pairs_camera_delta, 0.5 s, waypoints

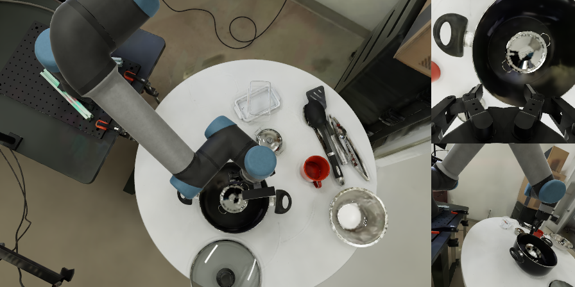R 110 108 1024, 1 23 97, -99 14 -3, 70. Camera 1179, 0 -23 -97

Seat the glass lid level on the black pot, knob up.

position x=-46 y=+203 z=-40 rotation rx=-0.1 ry=-2.1 rz=-8.4 grip=-1
